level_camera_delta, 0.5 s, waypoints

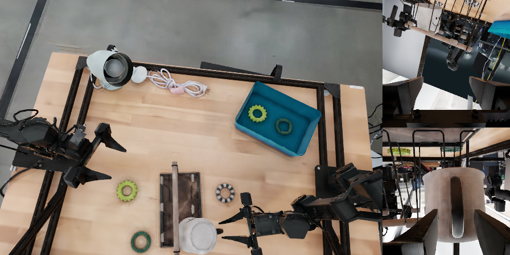R 108 803 -29, -98 15 -13, 13 -2 -99, 34. L -190 697 140, 94 0 -33, 32 28 90, 80. Camera 910, 2 95 33, 100 -2 0

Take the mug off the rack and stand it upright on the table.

R480503497501500502466 L500500500500500500500
